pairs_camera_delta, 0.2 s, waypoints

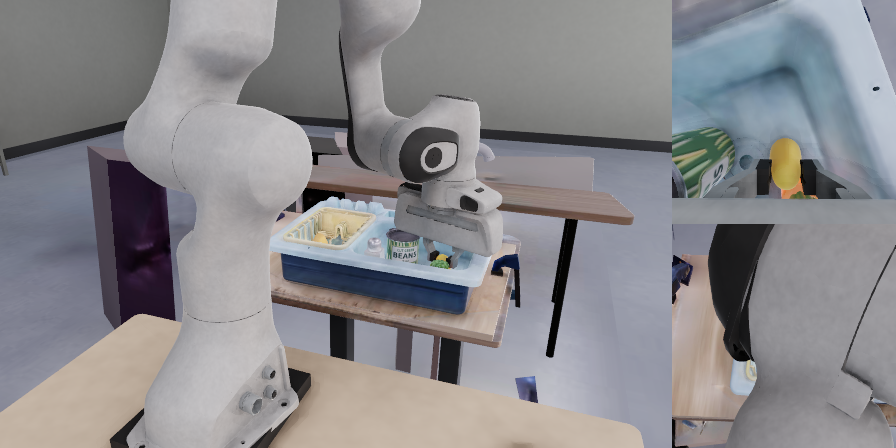R 192 62 924, 0 93 36, 73 24 -64, 24. Camera 467, -1 -93 -37

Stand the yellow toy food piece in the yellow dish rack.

position x=+0 y=-34 z=-14 rotation rx=+0.0 ry=+0.0 rz=-0.1 grip=-4
